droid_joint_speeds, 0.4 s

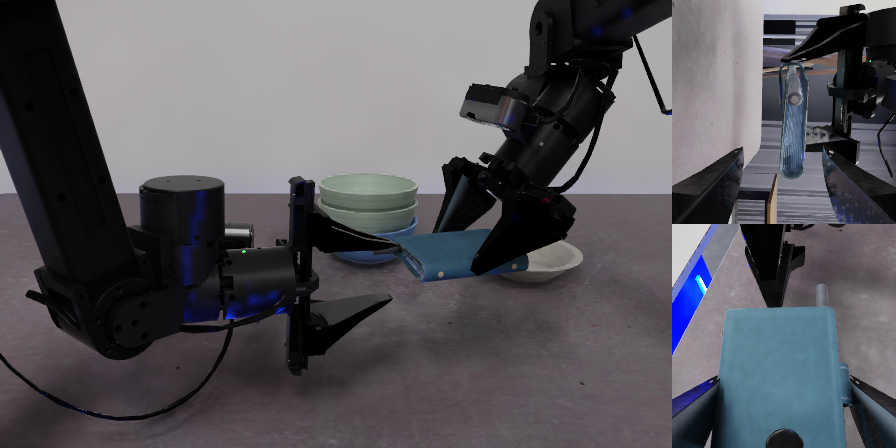R joints 15 107 88 -75 -40 -96, 298 -111 122, -24 61 -75, 95 32 -5, 78. L joints -42 105 27 75 28 -87, 260 -38 116, 35 -94 -5, 2 -5 100, 49. Camera -319 -10 353, 95 2 -32, 2 -100 0

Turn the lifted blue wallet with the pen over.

[0.00, 0.00, 0.00, 0.00, 0.00, 0.00, 0.24, -0.04, 0.09, 0.13, -0.04, 0.03, 0.00, 0.43]
